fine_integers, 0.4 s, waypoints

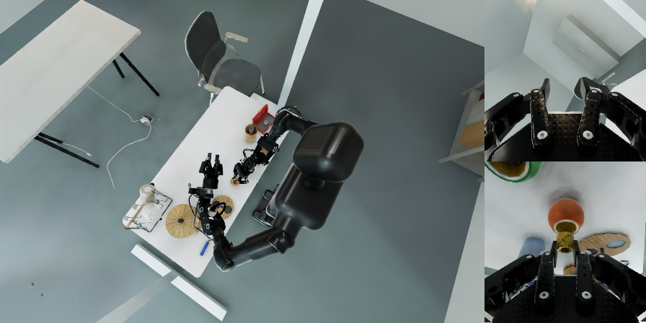R 320 66 87, 30 51 -81, -87 50 0, 25. L 434 68 377, 43 -88 20, -47 -41 -78, 48. Camera 147 261 1297, 16 -25 -95, -85 -53 0
32006,6606,8745,-12823,22201,4135,2537,43355,6777,37722,10014,-16136,23132,4805

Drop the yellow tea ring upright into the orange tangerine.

31822,6600,7470,-12820,22226,4145,1840,43354,6780,37727,10013,-16124,23142,4842
